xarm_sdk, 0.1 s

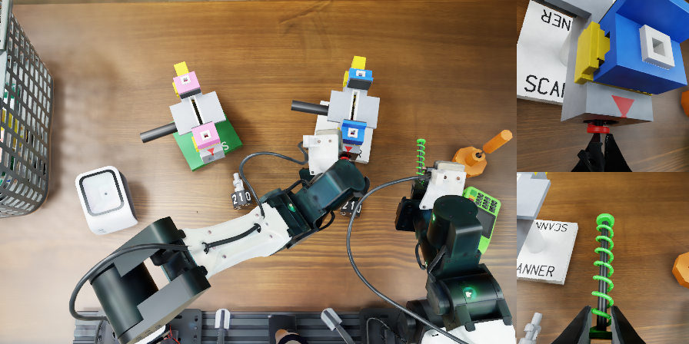R 245 -251 147, 82 -8 -57, -10 -100 1, 14. L 299 -125 105, 65 -46 -60, -15 -86 50, 2. Camera 30 32 906, 30 1 -95, 0 -100 -1
right.set_servo_cartesian([245.3, -250.8, 146.9, 179.4, -55.3, -5.2])
right.set_gripper_position(117)
left.set_servo_cartesian([299.1, -125.2, 104.6, 140.6, -38.5, 17.4])
left.set_gripper_position(13)

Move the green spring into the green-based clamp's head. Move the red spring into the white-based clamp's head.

right.set_servo_cartesian([245.5, -250.6, 146.8, 179.5, -55.2, -5.2])
right.set_gripper_position(0)
left.set_servo_cartesian([276.6, -114.4, 115.0, 143.1, -38.9, 11.7])
left.set_gripper_position(343)
